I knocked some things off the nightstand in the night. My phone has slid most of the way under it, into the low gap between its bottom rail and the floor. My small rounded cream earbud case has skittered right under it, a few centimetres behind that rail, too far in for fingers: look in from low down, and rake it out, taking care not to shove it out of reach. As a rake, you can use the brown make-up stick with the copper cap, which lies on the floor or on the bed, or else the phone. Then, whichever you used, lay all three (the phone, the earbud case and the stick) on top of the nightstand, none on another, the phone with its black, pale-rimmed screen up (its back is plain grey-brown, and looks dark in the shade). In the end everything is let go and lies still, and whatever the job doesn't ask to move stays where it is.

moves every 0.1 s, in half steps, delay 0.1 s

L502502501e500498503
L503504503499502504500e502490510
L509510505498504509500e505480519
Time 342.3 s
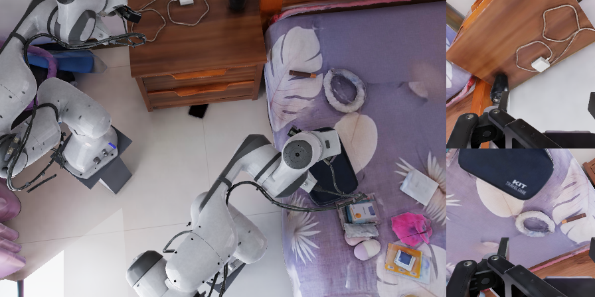C573 R572867373528588538420500560089e469823263 L429865484530587539421500561089e349823356

L517516511496508515500e508464535
L526524516495510522500e514448553
L535528521496514527500e520434573
L544532528493518533500e530422589
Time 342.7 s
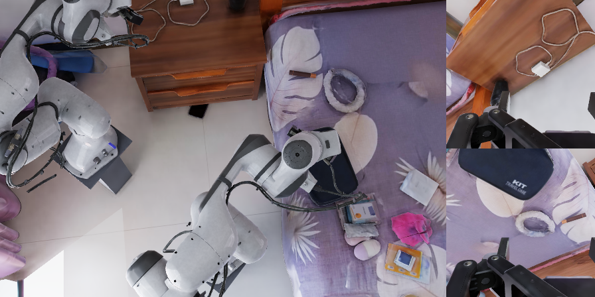C573 R572867373528588538420500560089e469823263 L431869484525590537423495564089e351819360

L554538531492520538500e542412607
L563544536491522542500e556406621
L575554538492524548500e573406632
L583562537492526551500e591408642
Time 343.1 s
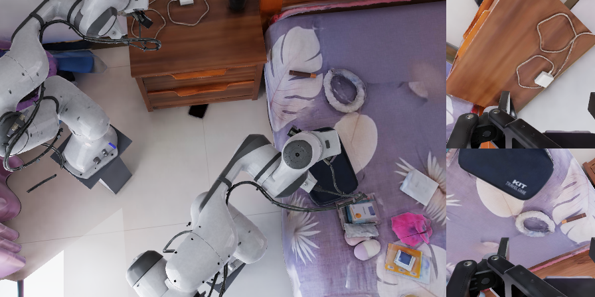C573 R572867373528588538420500560089e469823263 L437875486514593533432485572089e355811370

L593572535494528555500e609416648
L603584532496532556500e627428651
L612594527499536558500e646442650
L620606521500538560500e664458647
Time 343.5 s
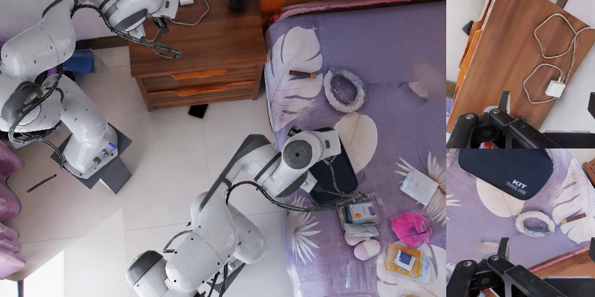C573 R572867373528588538420500560089e469823263 L449887489496595530451472583089e367800388

L628618511502542561500e682476641
L634632504505544561500e698498631
L637646493507548560500e709520617
L637660481509550559500e718544600
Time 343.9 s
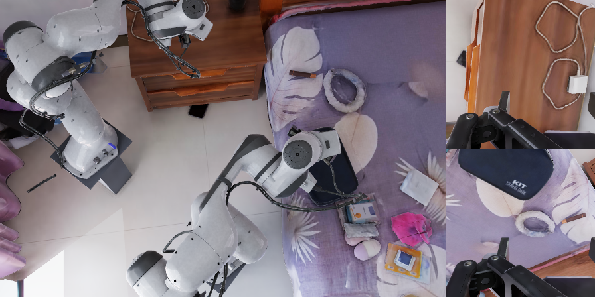C573 R572867373528588538420500560089e469823263 L466905488477591535483461590089e390796406

L637672465509552559500e720568584
L630684451511554556500e721590562
L622694442513556554500e719612539
L608704431514558550500e708630517
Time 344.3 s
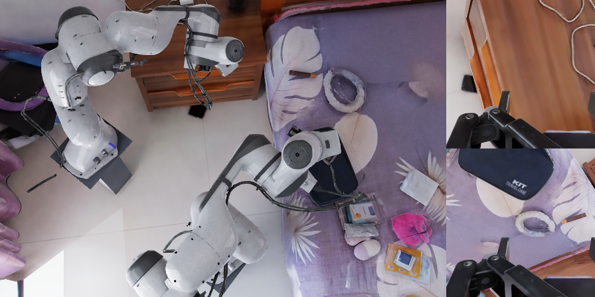C573 R572867373528588538420500560089e469823263 L484931479465581546522459589089e419804417

L594710419515560548500e695648499
L579716410515560545500e677662479
L563718401514560543500e658674464
L544718396512558539500e637682452
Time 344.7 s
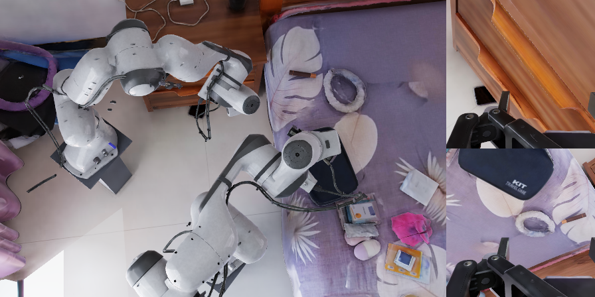C573 R572867373528588538420500560089e469823263 L495963464464570561558466574089e446823417

L524716395512558536500e615686442
L507710397512556533500e592686435
L490702402512554530500e571684432
L475692407510550526500e551680431
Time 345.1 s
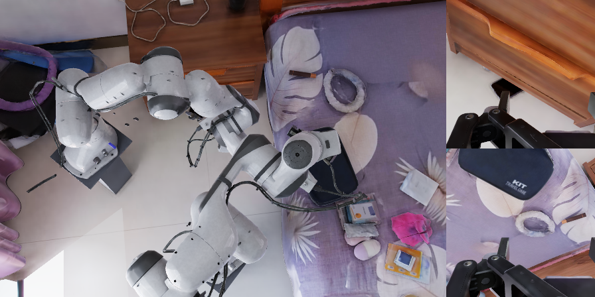C573 R572867373528588538420500560089e469823263 L495996445472562573583478551089e462847409

L464680414509548523500e533672431
L457666423509544520500e518662434
L452650432509542518500e505650440
L450634441507538516500e495634447
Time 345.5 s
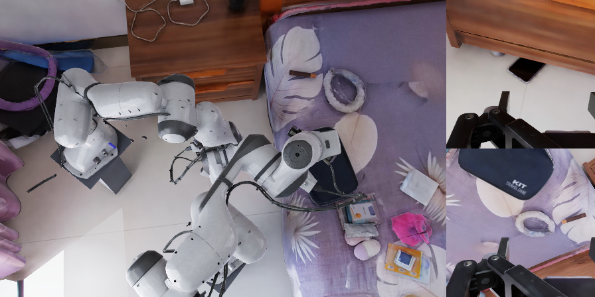C573 R572867373528588538420500560089e469823263 L484999430484558580596492526089e468873398

L452616451505532512500e488618454
L458598460505528509500e485600462
L467578471505522507500e484582469
L478558479505518504500e485564477
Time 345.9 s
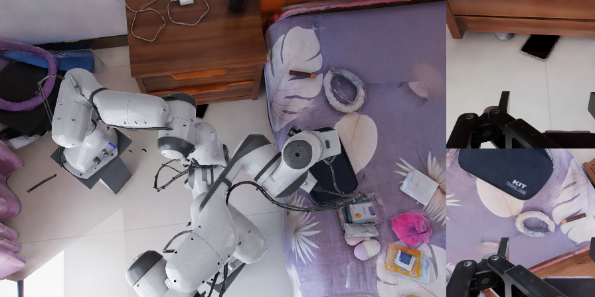C573 R572867373528588538420500560089e469823263 L475999423490556582599499512089e467887392

L493538486504512501500e489544486
L505520494504508498500e494526492
L513508497503504497500
L517500498503504497500
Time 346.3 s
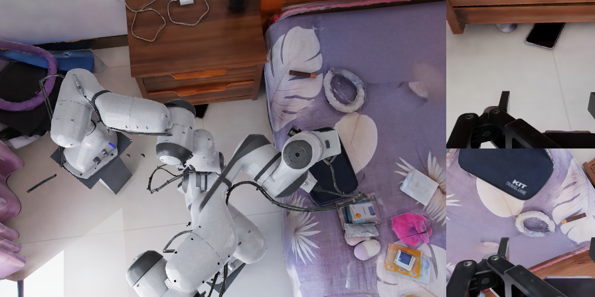C573 R572867373528588538420500560089e469823263 L471999421493555583600502507089e466893390

L514498499
L511498499
L510498500
L507500498
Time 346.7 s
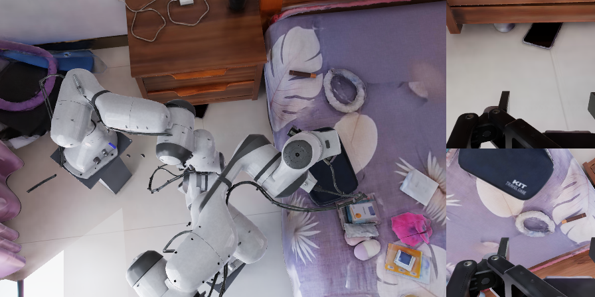C573 R572867373528588538420500560089e469823263 L472999421494555583600501506089e466894390

L504500498
hold
hold
hold
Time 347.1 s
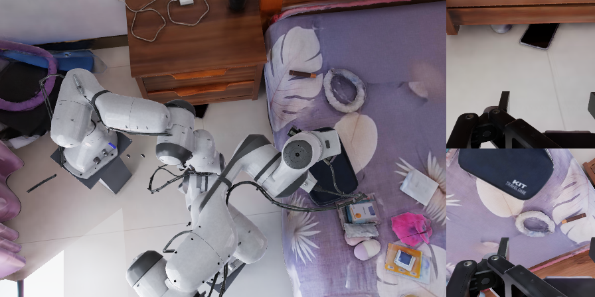C573 R572867373528588538420500560089e469823263 L473999421495555584600501505089e465894390

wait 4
L500510528496506499500
L498522556492512501500
L494526565489512501500
L485532578483512505500
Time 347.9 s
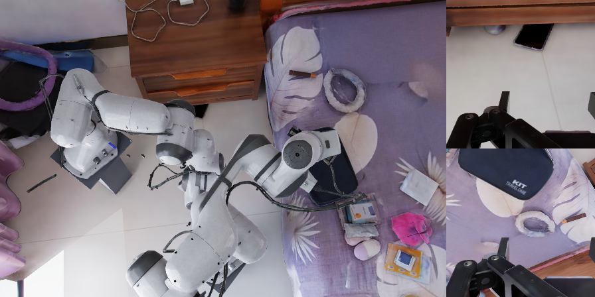C573 R572867373528588538420500560089e469823263 L475999424500555584600499501089e465895391

L484532583482512506500
L485532588481514505500
L486524568483510505500
L486524568483510505500
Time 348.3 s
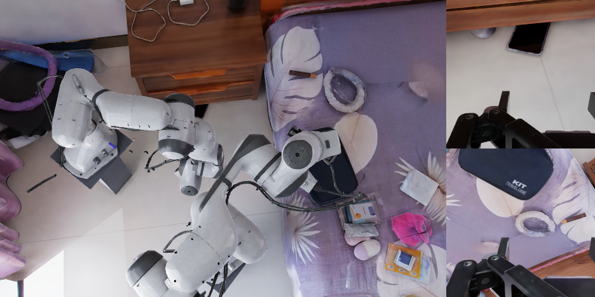C573 R572867373528588538420500560089e469823263 L474999439506561579600500492089e466896397

L487526570482512506500
L488530578481516505500
L485524565483512505500
L486528568483510505500
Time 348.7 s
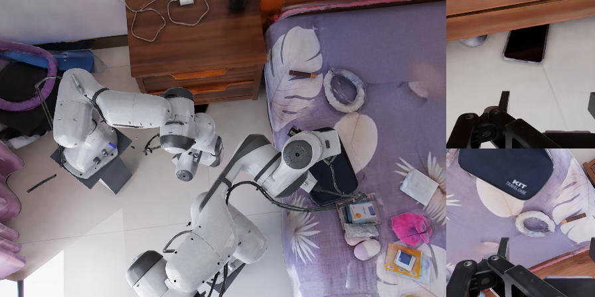C573 R572867373528588538420500560089e469823263 L474999448511565575599501484089e466898402

L489532571483512505500
L492534576481514505500
L492532566483512505500e491518562
L490530559483510505500e488518565
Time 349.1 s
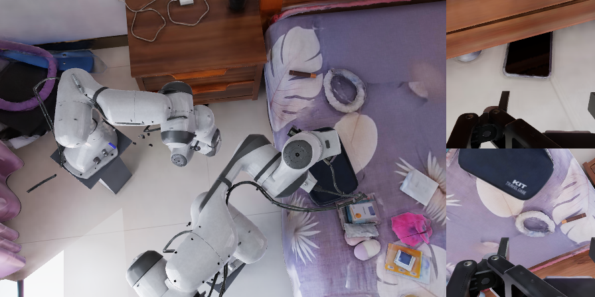C573 R572867373528588538420500560089e469823263 L473999459517570569597501476089e465900408

L491528552486506504500
L493524546486506504500
L494522539489506504500
L495518532489504504500e489510545
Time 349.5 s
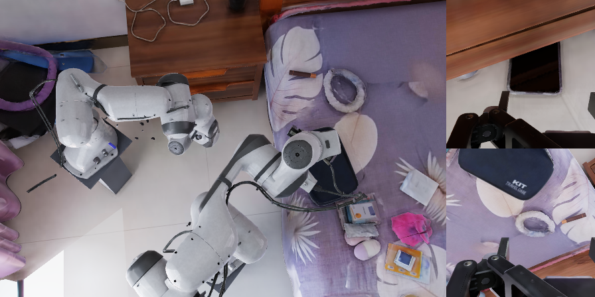C573 R572867373528588538420500560089e469823263 L473999468520574565596500470089e463902417

L494516523490504502500e489506545
L492514522490502502500
L492512519492500504500
L492512519492500504500
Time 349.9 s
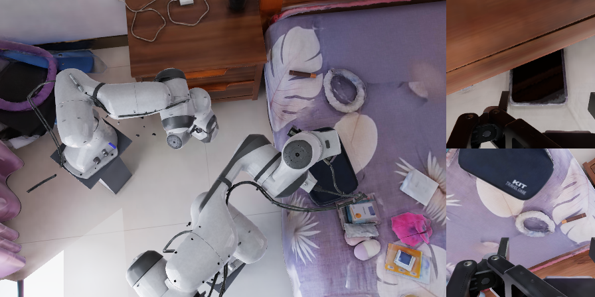C573 R572867373528588538420500560089e469823263 L473999472522575563595500468089e462904422

L493512515491502505500e488502540
L491510511491502505500e488500540
L489508507493500505500
L491506505493498505500
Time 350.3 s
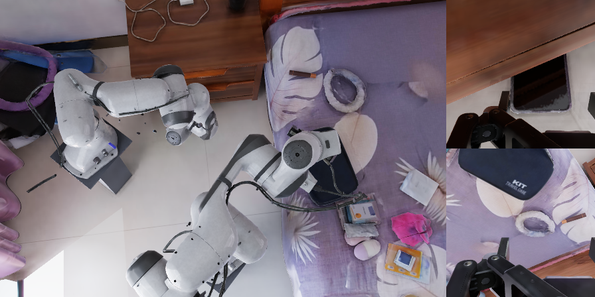C573 R572867373528588538420500560089e469823263 L473999474523576561594499467089e461904425

L493504502495500506500
L494502498495502506500
L494502498496502507500
L493502499498502506500
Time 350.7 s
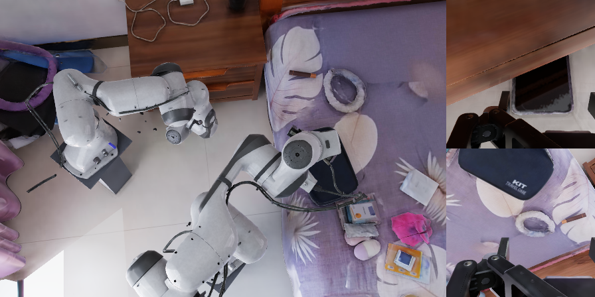C573 R572867373528588538420500560089e469823263 L473999474522577560594499467089e460904427

L493500502
L495500503
hold
hold
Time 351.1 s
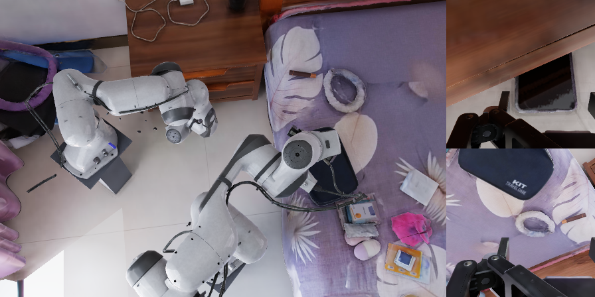C573 R572867373528588538420500560089e469823263 L472999474521578559594500467089e460904427

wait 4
L505508504
L505518509
L504518508
L500524510e483522524
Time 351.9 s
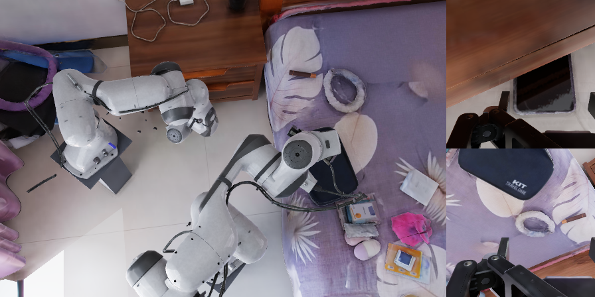C573 R572867373528588538420500560089e469823263 L473999474521578559594500466089e460905428

L497526510e480524528
L498522509
L498522512
L501524508
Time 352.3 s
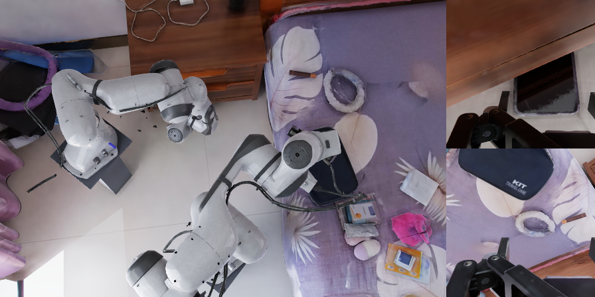C573 R572867373528588538420500560089e469823263 L473999475520578559594501467089e458907431

L502520504
L502524501e482522519
L500524503e479522522
L501520506
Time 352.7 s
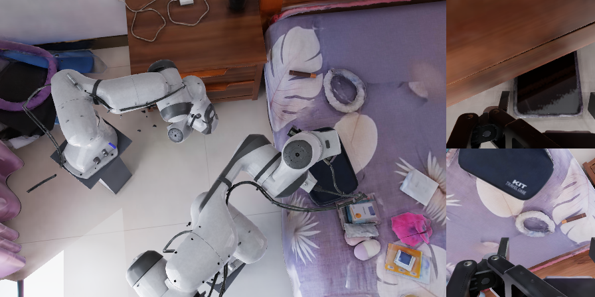C573 R572867373528588538420500560089e469823263 L473999475520578559594501467089e457908432

L500516510
L501510508
L502508504
L502506501
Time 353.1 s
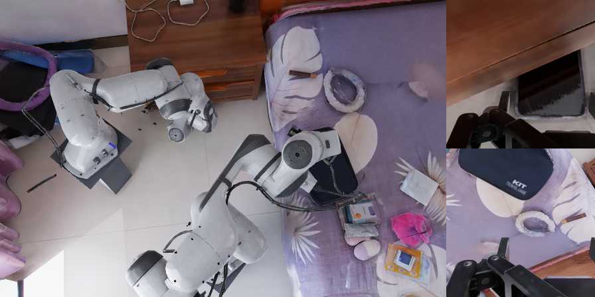C573 R572867373528588538420500560089e469823263 L473999476520579558594501467089e455910435

L502506501
L499506502
L497506500
L497506500
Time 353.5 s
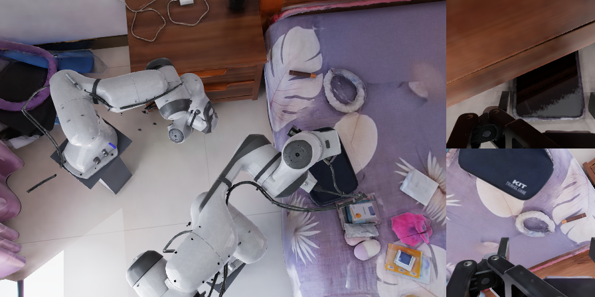C573 R572867373528588538420500560089e469823263 L473999476521578559594500467089e455910434

L496506499
L496506499
L496506499
L496506499
L496506499
L496498499
L496488499
L496490499
L496492499
L496492499e500490513
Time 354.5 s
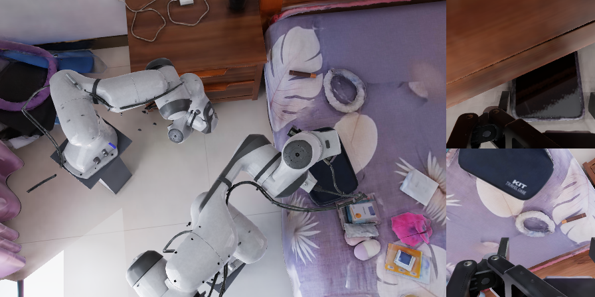C573 R572867373528588538420500560089e469823263 L473999476521578559594500466089e455910435

L496492499e500490513
L496492499
L496492499
L496492499
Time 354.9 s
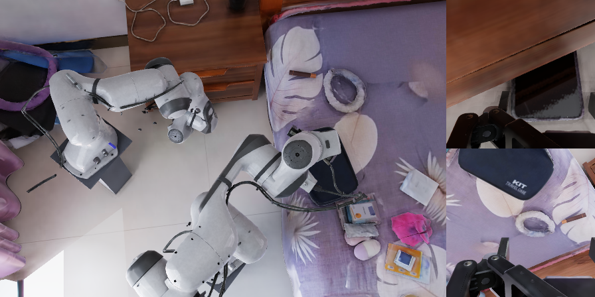C573 R572867373528588538420500560089e469823263 L474999476522577560594500466089e455910435

L494492498
L494492498
L494492498
L494492498
L494492498
L496492499
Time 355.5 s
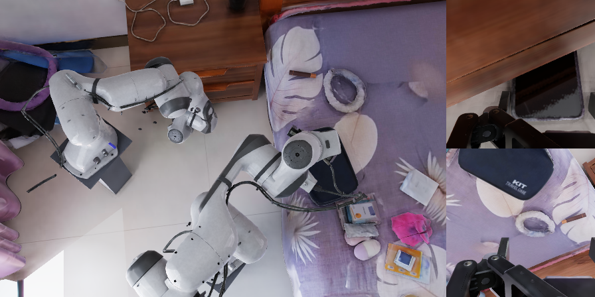C573 R572867373528588538420500560089e469823263 L473999476521577560594500466089e455910436

L497492500499500502495
L502492501500500500495
L505494504500500500495
L503496503
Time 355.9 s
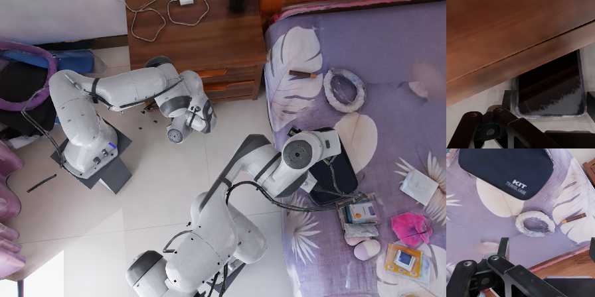C573 R572867373528588538420500560089e469823263 L473999476521578559594500467084e455909436

hold
hold
hold
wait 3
L502502501500500500460
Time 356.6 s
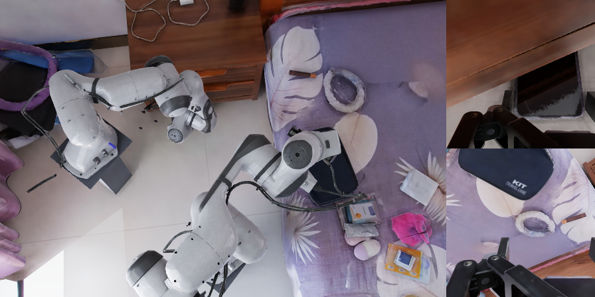C573 R572867373528588538420500560089e469823263 L473999476521578559594500467084e455908436

L502502501500500500460
L502502501500500500460
L502502501500500500460
L502502501500500500460
